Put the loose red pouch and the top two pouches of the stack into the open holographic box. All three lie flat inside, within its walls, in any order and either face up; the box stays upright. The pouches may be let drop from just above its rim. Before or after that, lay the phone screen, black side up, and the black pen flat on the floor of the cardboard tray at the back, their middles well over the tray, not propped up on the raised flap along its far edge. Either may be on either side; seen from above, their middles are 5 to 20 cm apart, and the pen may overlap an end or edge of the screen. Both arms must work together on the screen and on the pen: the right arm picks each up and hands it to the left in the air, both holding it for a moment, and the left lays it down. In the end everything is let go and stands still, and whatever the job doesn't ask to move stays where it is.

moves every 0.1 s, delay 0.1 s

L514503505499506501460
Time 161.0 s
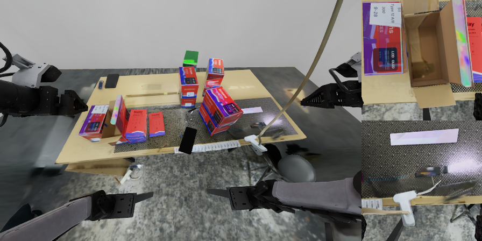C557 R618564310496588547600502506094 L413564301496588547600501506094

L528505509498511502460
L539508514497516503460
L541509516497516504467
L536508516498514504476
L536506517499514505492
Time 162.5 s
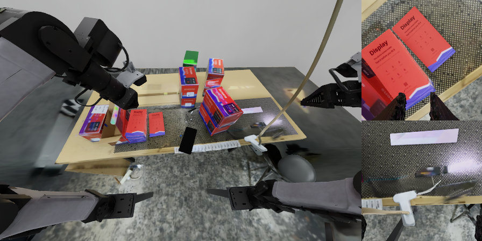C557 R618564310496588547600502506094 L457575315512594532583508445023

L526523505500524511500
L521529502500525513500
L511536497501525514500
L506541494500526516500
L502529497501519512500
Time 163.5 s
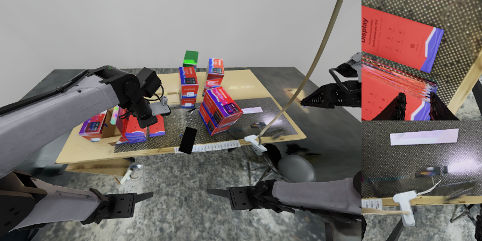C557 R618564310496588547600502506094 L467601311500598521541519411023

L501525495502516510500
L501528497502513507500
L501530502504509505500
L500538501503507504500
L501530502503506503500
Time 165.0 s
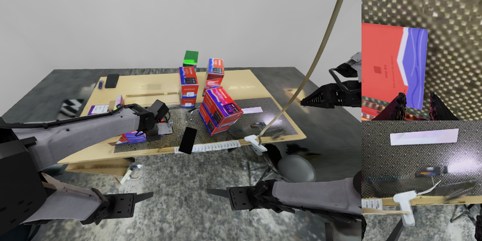C557 R618564310496588547600502506094 L466629309492597524522525406023

L504497499
L503497498
L503497498
L503497498
L503497498
L503497498
L503497499
L502497499
L502497500
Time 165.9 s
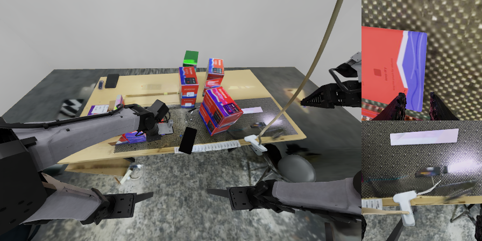C557 R618564310496588547600502506094 L466629309493597524522525406023

L501498500
L501497500
L501497500
L501497500
L501497500
L501497500
L500498499
hold
L499500498
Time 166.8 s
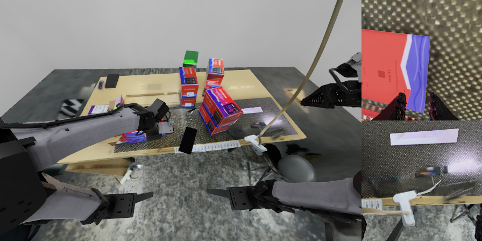C557 R618564310496588547600502506094 L467628310494597525522525406023

L499500498
L501505498500501501500
L502510499
L502513499500502501500
L501516499
L500517499
L499519498
L499520497
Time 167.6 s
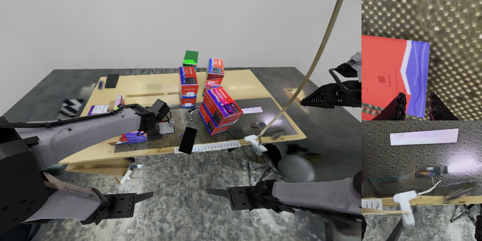C557 R618564310496588547600502506094 L468629310495597525521526406023

L499521497
L498521497
L498518497
L498515497
L498513497
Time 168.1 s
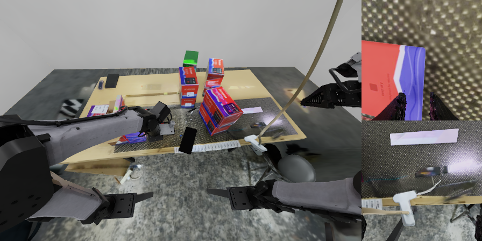C557 R618564310496588547600502506094 L468632310495597525521526406023

L497513496
L497513496
L497513496
L497512496
L497512496
L497512496
L497512496
L497512496
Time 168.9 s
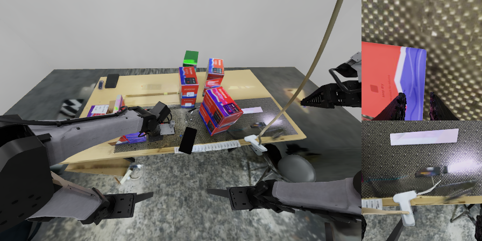C557 R618564310496588547600502506094 L469632310495597525521526406023

L497511496
L498507498
L499504500
L499503499
L499503499
L499503499
L499503499
L499503499
L499503499
L499503499
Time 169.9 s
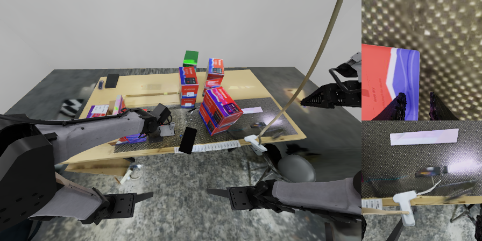C557 R618564310496588547600502506094 L468634310494597525520525405023

L499503499
L499503499
L499503499499500500478
L499503499499500500478
L500504496497501499491
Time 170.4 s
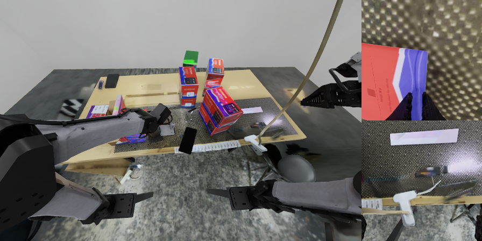C557 R618564310496588547600502506094 L468634311493596527520528406010

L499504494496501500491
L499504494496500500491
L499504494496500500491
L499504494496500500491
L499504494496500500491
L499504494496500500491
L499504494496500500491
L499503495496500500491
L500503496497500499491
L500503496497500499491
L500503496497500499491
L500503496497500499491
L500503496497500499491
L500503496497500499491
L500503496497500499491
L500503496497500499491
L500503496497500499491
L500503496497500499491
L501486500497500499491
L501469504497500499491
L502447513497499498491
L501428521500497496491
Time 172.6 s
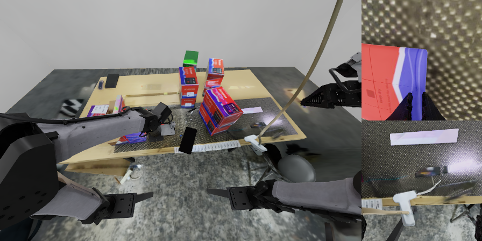C557 R618564310496588547600502506094 L469632311493597525519526405010

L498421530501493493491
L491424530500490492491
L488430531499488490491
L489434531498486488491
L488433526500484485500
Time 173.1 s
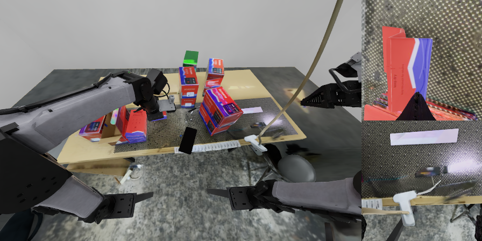C557 R618564310496588547600502506094 L471605328502595530530528409000

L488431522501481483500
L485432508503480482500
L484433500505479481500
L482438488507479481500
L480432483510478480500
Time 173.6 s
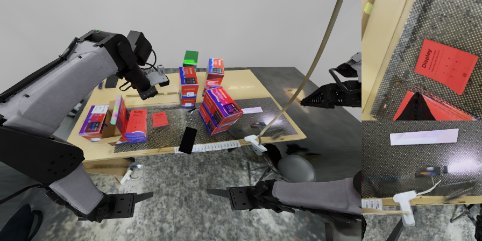C557 R618564310496588547600502506094 L467586338513593535552524418000

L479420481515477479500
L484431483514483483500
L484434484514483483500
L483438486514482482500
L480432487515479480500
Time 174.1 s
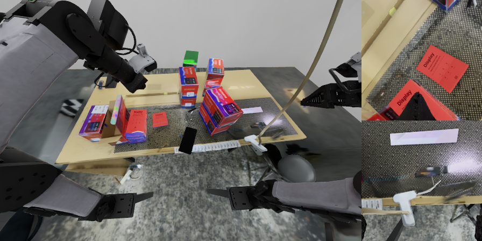C557 R618564310496588547600502506094 L463569334520586546571520432000

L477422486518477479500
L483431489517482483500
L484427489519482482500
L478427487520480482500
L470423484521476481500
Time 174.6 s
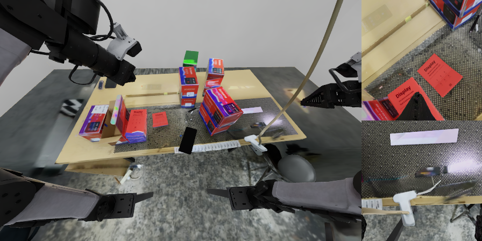C557 R618564310496588547600502506094 L458557330521580556585513449000

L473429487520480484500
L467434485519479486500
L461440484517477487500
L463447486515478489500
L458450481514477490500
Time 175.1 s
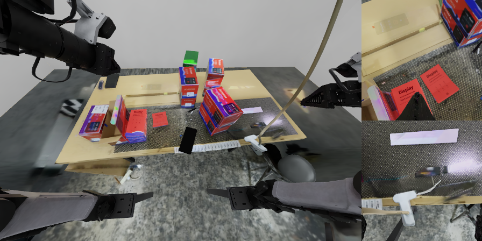C557 R618564310496588547600502506094 L450546327518572567595504470000

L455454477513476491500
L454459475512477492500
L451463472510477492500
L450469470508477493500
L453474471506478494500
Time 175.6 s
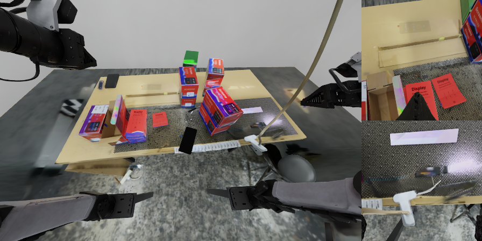C557 R618564310496588547600502506094 L436540324507568573600498493000

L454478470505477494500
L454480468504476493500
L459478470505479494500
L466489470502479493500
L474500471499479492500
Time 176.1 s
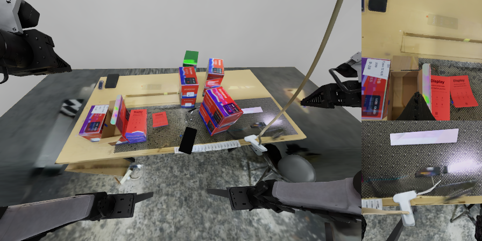C557 R618564310496588547600502506094 L420541319494572569598491517000

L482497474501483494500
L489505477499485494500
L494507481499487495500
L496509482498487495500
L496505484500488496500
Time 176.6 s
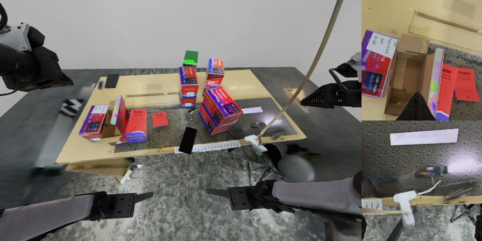C557 R618564310496588547600502506094 L417552316492581558594486532000

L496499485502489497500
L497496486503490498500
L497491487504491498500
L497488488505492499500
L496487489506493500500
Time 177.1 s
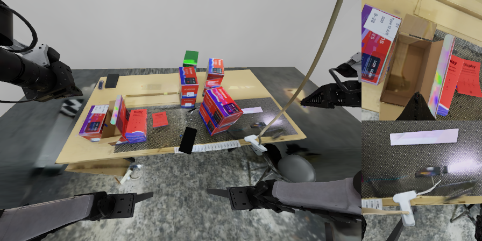C557 R618564310496588547600502506094 L417560314493586550590484541000

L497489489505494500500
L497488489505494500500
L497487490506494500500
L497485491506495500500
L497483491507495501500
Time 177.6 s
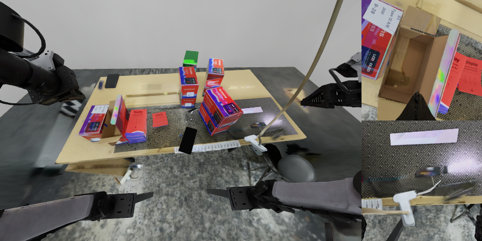C557 R618564310496588547600502506094 L417563313493588546588484544000

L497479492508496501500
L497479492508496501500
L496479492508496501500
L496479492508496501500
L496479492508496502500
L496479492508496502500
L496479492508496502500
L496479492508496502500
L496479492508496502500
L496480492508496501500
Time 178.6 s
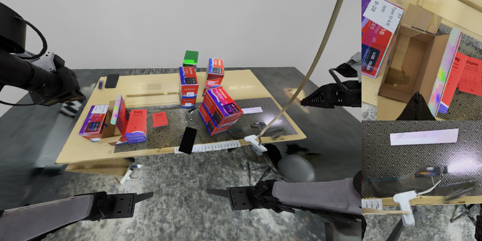C557 R618564310496588547600502506094 L417563313493588546588484545000

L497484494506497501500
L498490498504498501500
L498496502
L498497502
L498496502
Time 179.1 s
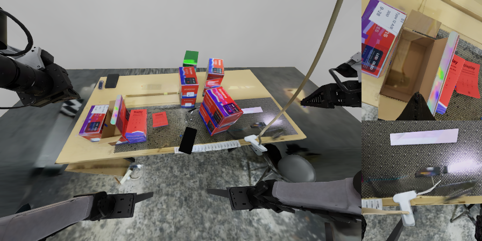C557 R618564310496588547600502506094 L417560311491586550587482547000

L499497503
L499497503
L499496502
L498497502
L498497503
L499496503
L499497503
L507498503501505503540
L515500503500511505540
L525503503499517508526
L530506502499522511500
L532508502498524512500
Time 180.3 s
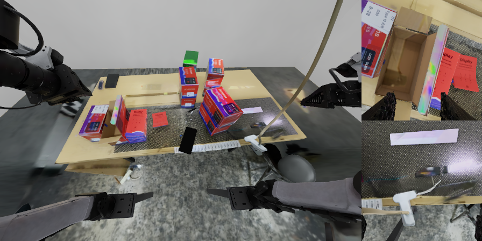C557 R618564310496588547600502506094 L423560311493586550592485537040

L532507502499525513500
L531505504500526513500
L531507505499526514500
L531507506499526514500
L532509508499526514500
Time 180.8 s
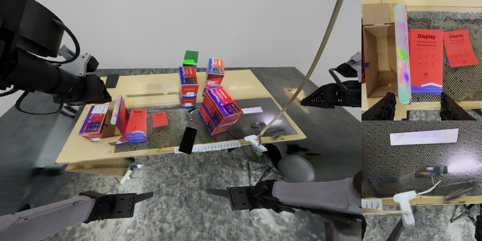C557 R618564310496588547600502506094 L438563310498587549600498506040

L533512509498526514500
L533513511498526514500
L532514511498526515500
L531515511499525515500
L528518511501525516500
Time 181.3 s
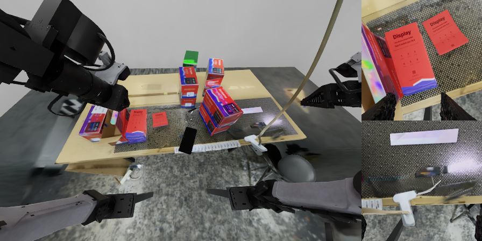C557 R618564310496588547600502506094 L452567309501589545595513473040

L526522512502525517500
L522530512502524519500
L519536513503523520500
L517540514504522521500
L516540515505522521500
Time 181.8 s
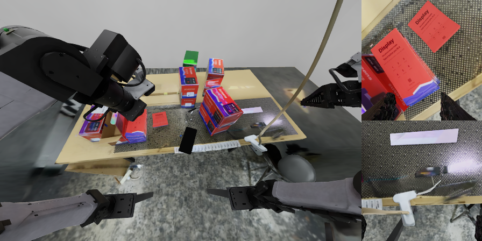C557 R618564310496588547600502506094 L461577309497589545579530446040

L517537516506522520500
L517536516507522520500
L517537516507522520500
L517539515507522520500
L517540516506522520500
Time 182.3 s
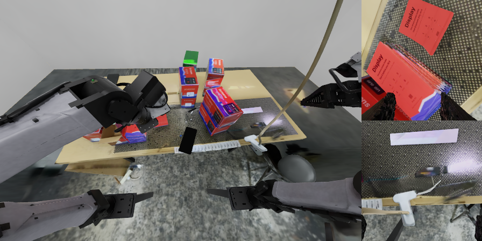C557 R618564310496588547600502506094 L466590309490587549555546430040

L517540516506522520500
L513542521506518516500
L508544524505513512500
L505543526505509509500
L504533523504506506500
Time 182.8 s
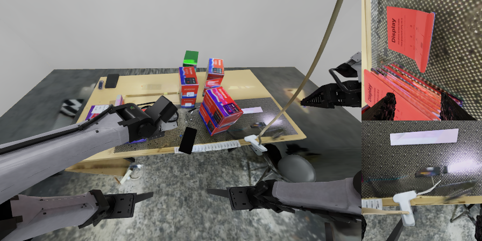C557 R618564310496588547600502506094 L471608312485582555525557422040

L500529521504504505500
L496526520503502504500
L493527518502501504500
L493526515501500505500
L493523513500500504500
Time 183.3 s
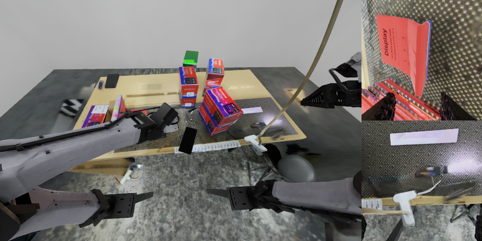C557 R618564310496588547600502506094 L471617317485580558520560422040

L494520511500500504500
L493518509500500504500
L493516507500501504500
L497510506500501502500
L500504507500501500500
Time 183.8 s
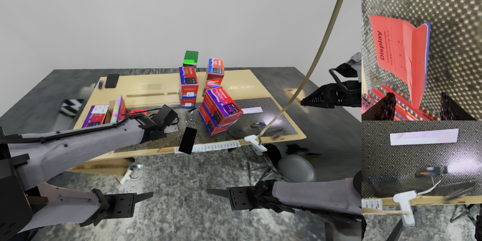C557 R618564310496588547600502506094 L471622319484580558519560423040

L500503506
L500504506
L500504506
L499504506
L500503506
L500504506
L500504506
L500504506
L500503506
L500503506
L500504505
L501504505
L501504505
L500504504
L500504504
L500504504
L500504504
L500504504
L500504504
L501504504
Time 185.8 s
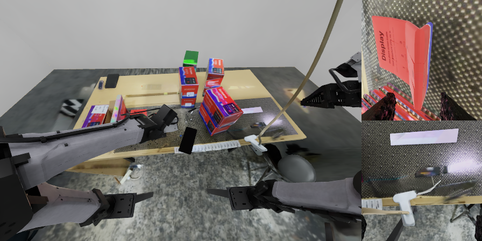C557 R618564310496588547600502506094 L470622320484579559519561423040

L502503502
L502500502
L502498502
L502498502
L502505507
L503510511
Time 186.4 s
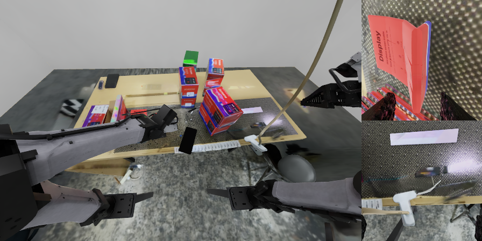C557 R618564310496588547600502506094 L470623320484580558518560422040

L503511511
L503510511
L503506510
L503506510
L503505509
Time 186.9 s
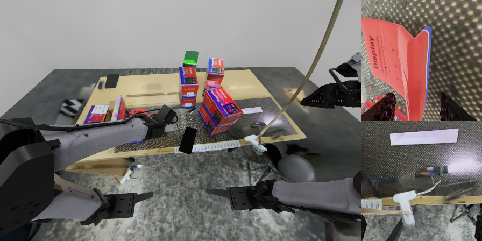C557 R618564310496588547600502506094 L470628323483580558518560422040

L503505508
L502505508
L502505508
L502505507
L502503505
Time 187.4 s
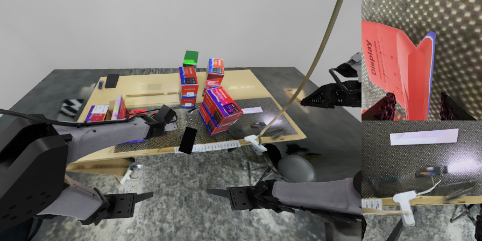C557 R618564310496588547600502506094 L469631326483580558518560422040

L503501503
L503499502
L502500502
L502500501
L502500501
L502500501
L502500501
L502500501
L502500501
L502500501
hold
L501500501500500500495
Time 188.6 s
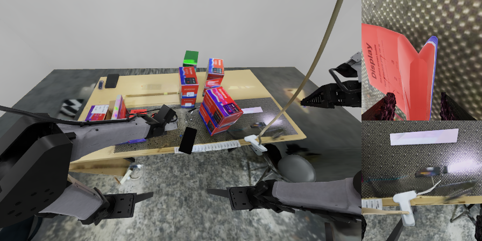C557 R618564310496588547600502506094 L470631327484580558518560423040

L501500500500500500495
L500500500500500500492
L500500500500500500492
L500500499500500500492
L500500499500500500492
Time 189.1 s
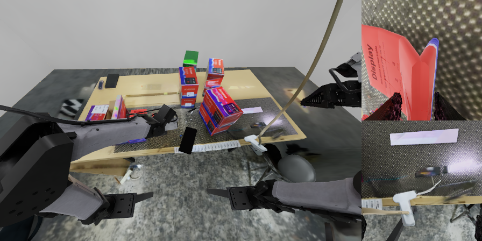C557 R618564310496588547600502506094 L470631327484580558519560423030

L500500500500500500492
L500500500500500500492
L500500499500500500492
L500500500500500500492
L500500499500500500493
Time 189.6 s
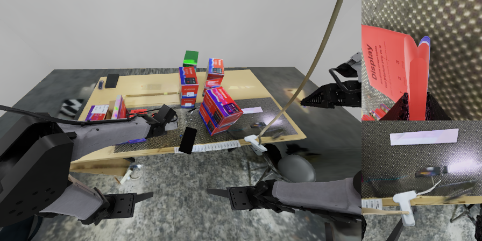C557 R618564310496588547600502506094 L470631327484580558519560423015

L500500499500500500494
L500500500500500500495
L500500500500500500495
L500500500500500500506
hold
